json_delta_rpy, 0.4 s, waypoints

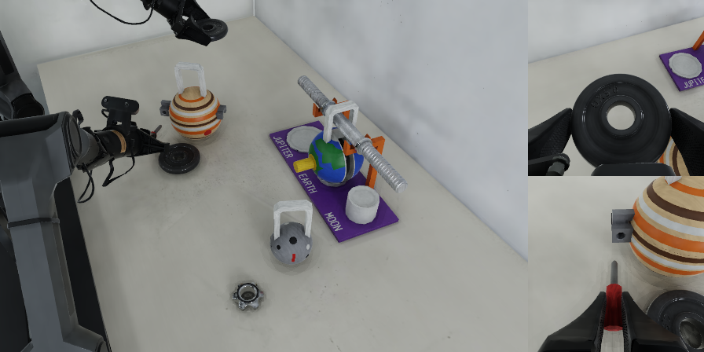R 223 238 40, 57 61 -55, 73 -68 0, 15. L 425 361 199, 70 -26 -66, -35 -94 -1, 94. Camera 126 -558 669, 31 64 -71, 89 -45 -1

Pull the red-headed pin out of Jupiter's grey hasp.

{"right": {"position": {"x": -8.8, "y": 9.6, "z": -12.8}, "rotation": {"roll": -1.8, "pitch": 1.1, "yaw": 0.6}, "grip": 0.00}, "left": {"position": {"x": 0.2, "y": 0.2, "z": 0.2}, "grip": 0.53}}
